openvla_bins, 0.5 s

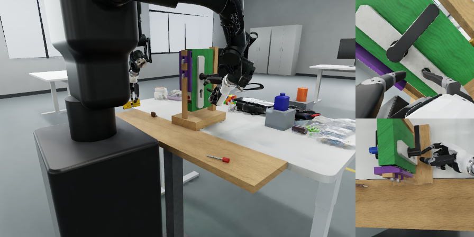R 122 -136 978, -71 -22 67, 48 55 69, 25, tips -3 113 204, -4 159 210, -13 120 143, -34 125 145, -52 130 146. L -238 -86 1254, 19 97 13, -58 0 82, 10, tips 11 121 204, 12 152 207, 20 120 144, 41 126 145, 59 131 145. Camera 348, -1 -95 -30

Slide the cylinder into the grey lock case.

115 122 104 126 118 165 125 128 121 129 128 135 130 128 128 128 128 128 128 128 128 128 173 107 128 131 151 99 0 128 128 128 128 128 128 128 128 128 128 128 128 128 128 128
